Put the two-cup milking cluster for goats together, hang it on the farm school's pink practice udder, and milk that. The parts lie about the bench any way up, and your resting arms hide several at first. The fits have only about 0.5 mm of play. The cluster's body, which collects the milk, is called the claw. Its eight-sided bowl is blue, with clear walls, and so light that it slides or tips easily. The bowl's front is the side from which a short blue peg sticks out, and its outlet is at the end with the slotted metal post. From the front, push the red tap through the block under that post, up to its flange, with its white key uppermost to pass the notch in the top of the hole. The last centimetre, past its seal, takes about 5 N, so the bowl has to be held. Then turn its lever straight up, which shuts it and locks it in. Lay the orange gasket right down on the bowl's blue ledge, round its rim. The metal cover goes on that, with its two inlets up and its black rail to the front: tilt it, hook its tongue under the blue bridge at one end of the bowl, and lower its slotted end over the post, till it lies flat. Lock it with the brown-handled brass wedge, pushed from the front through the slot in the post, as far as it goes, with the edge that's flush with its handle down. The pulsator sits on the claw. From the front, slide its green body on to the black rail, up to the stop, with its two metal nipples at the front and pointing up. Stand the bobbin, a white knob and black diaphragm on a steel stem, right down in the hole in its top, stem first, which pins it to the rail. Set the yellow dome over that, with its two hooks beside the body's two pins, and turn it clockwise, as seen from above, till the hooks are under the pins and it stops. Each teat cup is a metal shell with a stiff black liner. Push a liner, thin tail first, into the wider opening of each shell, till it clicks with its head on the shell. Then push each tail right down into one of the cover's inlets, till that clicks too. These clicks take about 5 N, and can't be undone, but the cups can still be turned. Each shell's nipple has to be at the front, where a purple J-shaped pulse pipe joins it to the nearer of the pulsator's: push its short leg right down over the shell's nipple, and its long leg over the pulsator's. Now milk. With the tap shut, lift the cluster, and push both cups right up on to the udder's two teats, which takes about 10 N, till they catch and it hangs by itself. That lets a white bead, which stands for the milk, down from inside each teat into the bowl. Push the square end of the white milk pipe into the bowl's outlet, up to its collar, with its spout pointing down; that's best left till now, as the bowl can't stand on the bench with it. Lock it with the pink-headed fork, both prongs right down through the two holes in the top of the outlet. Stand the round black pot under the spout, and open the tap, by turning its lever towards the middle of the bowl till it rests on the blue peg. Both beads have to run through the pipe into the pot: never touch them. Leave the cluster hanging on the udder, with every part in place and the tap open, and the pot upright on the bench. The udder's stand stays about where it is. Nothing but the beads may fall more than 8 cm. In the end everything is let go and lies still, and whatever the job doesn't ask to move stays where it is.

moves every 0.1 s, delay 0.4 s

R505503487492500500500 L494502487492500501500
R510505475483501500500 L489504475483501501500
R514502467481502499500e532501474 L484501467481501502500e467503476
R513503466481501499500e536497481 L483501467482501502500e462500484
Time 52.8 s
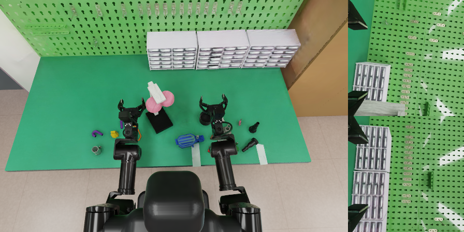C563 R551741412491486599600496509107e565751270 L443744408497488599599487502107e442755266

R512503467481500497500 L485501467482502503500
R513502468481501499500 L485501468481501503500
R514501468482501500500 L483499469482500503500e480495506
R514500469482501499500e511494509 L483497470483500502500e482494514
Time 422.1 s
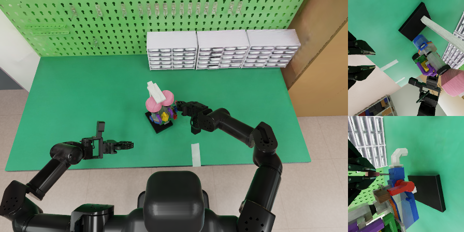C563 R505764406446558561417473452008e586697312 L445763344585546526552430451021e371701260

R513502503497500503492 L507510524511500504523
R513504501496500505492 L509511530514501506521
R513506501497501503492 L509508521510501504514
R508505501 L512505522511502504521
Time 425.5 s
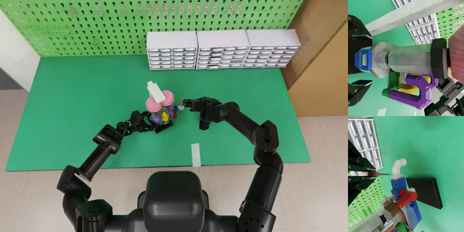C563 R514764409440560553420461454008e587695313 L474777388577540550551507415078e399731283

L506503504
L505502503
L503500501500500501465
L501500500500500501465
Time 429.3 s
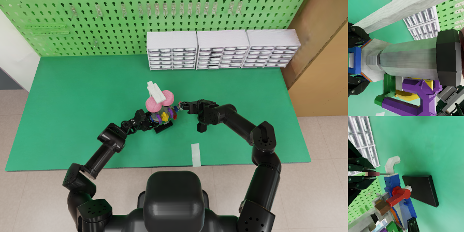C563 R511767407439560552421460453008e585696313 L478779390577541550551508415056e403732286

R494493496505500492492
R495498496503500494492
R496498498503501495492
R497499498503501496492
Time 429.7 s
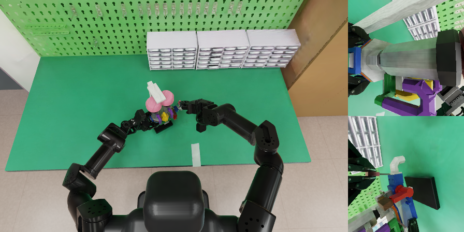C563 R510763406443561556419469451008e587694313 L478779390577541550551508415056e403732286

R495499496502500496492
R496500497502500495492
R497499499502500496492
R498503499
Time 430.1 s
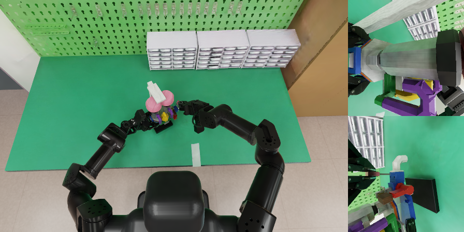C563 R507762405449562559416478450008e587693313 L478779390577541550551508415056e403732286

R500505500
R501505500
R502504501
R503503501
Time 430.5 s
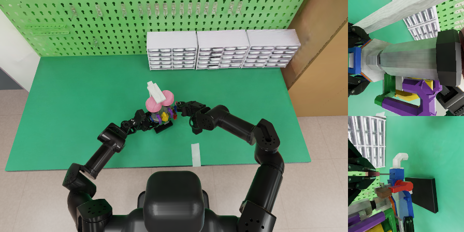C563 R505762403451563561415483450008e587692313 L478779390577541550551508415056e403732286

R503503501
R503503501
R504503501
R503502501
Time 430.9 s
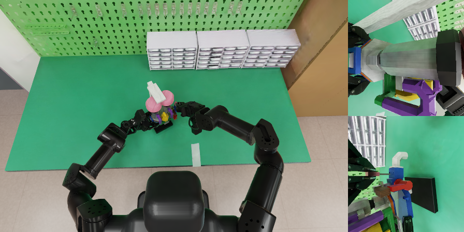C563 R504762403451563561415483450008e586693313 L478779390577541550551508415056e403732286

R502501501
hold
hold
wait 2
R500501499
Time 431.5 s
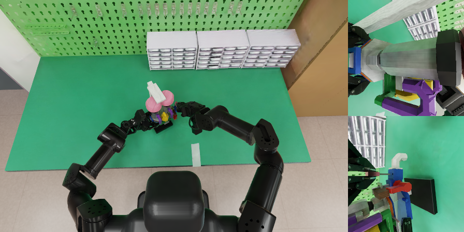C563 R505763403452563561415484450008e586693313 L478779390577541550551508415056e403732286

R500502499500499499492
R499503499
R498504499
R497505500
R498506499
R499504499
R499504498
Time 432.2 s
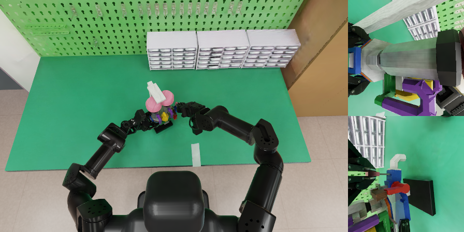C563 R505764403452564561415485449008e586693313 L478779390577541550551508415056e403732286

R499504498
R499504498
R499504497
R499504497
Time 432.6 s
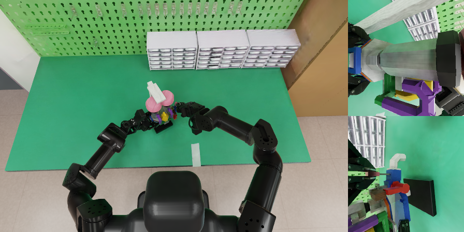C563 R505764404452563561415484449008e586694314 L477779391576541550552508415056e403732286

R499504497
R500504497
R500504498
R499504497
R499504497
R499504497
R500504497
R500501497
R501498497
R501497497
R500495498
R500497499
R499500500
R499502500
R499504500
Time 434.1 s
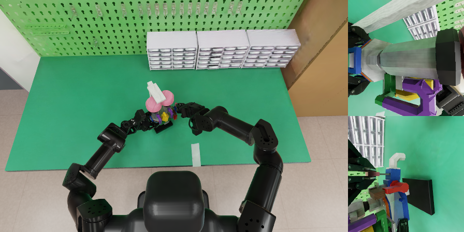C563 R505764403452564560415485449008e586693313 L478779390577541549551508414056e403732286

R499504500
R498505499
R499504499
R499502499
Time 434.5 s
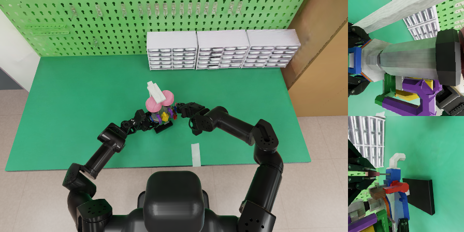C563 R505764403452563561415485449008e586693313 L478779390577541550551508414056e403732286

hold
hold
hold
hold
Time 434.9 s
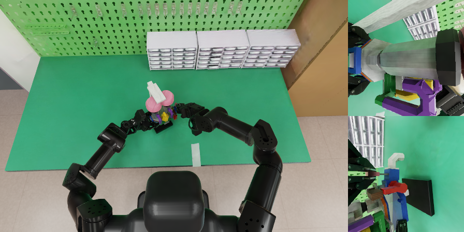C563 R505765403452563561415485449008e586694313 L478779390577541550551508414056e403732286

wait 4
R499502499
R499504499
R498506499
R498506499
R498507499
R498508499
R498508499
R498508499
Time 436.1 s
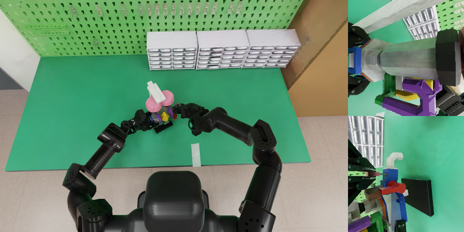C563 R505767403452563561415485449008e585695313 L478779390577541550551508415056e403732286

R498508499
R498509498
R499507498
R499506497
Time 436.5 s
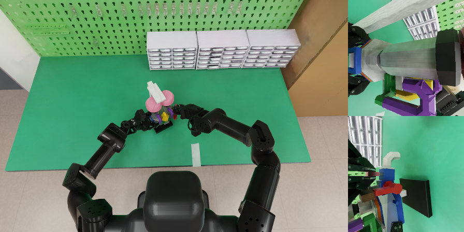C563 R504769403452563561415485449008e584696314 L478779390577541550551508415056e403732286

R499505497
R499505498
R499504498
R500504497
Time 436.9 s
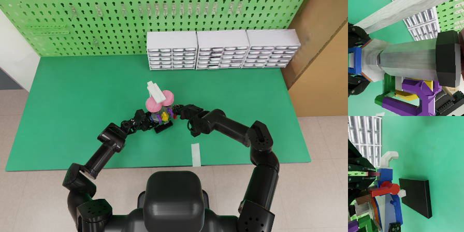C563 R504770403452563561415484449008e584697314 L477779391576541550552508415056e403732286

R500504497
R500504497
R500504497
R500504497
R500504497
R500504497
R500504497
R500503497
R500502497
R501502498
R501501498
R501501498500500499514
R501501498500500499506
R500500498
R497499498
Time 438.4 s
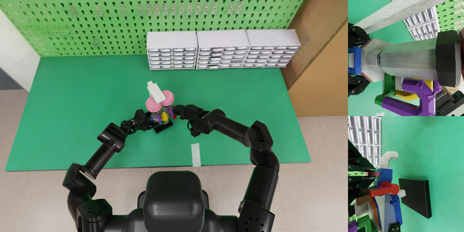C563 R504771403452563561415484449008e584697314 L477779390577541550551508415056e403732286

R497499499
R498499499
R498500499
R498500499
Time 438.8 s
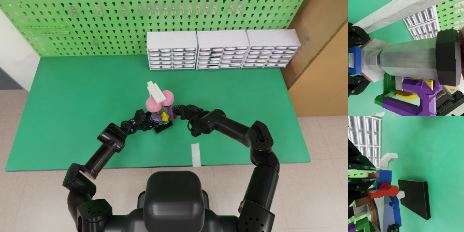C563 R505771403453564561415485450013e584697313 L478779390577541550551508414056e403732286

R498499499
R498500499
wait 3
R507488488
R516477477
R520479483497503508500
R519486494494506514500
R521496503493508516500
R520502505492508516500
R520505506492509516500
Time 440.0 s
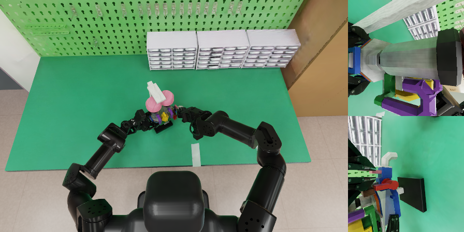C563 R506766396451564559416483449012e590695311 L478779390577541550551508415056e403732286

R521504507492509516500
R521506506492509516500
R521506507492509516500
R521507506492509516500
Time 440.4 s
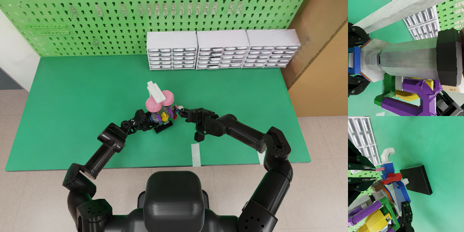C563 R509764394440557556420457458013e597697307 L478779390577541550551508415056e403732286

R521507506492510515500
R521508506492511514514
R520508505492511515514
R521509505492511515527
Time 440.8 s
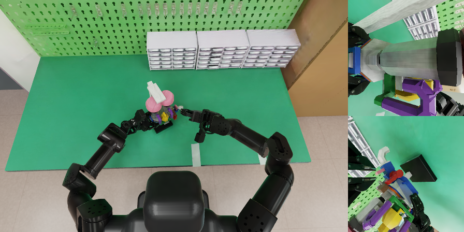C563 R512765394431548554431433472013e599702303 L478779390577541550551508415056e403732286

R521510505492511515520
R521509505492511515514
R521510505491511514500
R521511504491511514500
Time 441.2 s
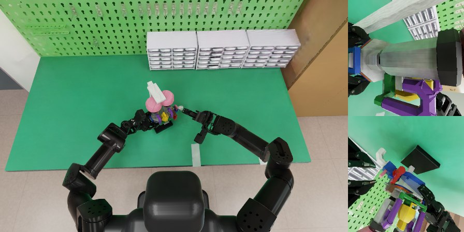C563 R516766395427538557447416488027e601706300 L478779390577541550551508415056e403732286

R520511504492512514500
R520512503491512513515
R520512503491513513515
R520511504491513513528e502516486
